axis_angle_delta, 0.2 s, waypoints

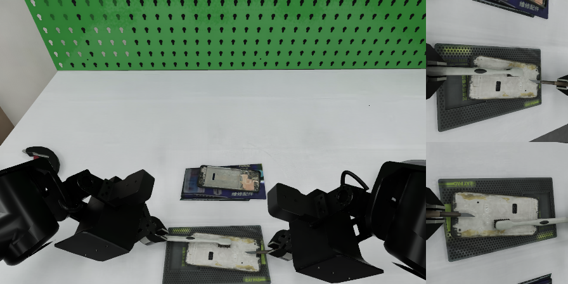R 349 -110 52, 6 47 -88, 99 -12 0, 9. L 385 134 44, -4 -62 -78, -100 5 2, 10. Camera 131 26 580, 70 -2 -71, -2 -100 1

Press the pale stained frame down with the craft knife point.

right position: 0.0 0.0 0.0; rotation: 0.07 0.98 0.19 0.1; gripper: 0.0
left position: 1.0 0.0 0.2; rotation: -0.67 -0.72 -0.18 0.3; gripper: 0.3
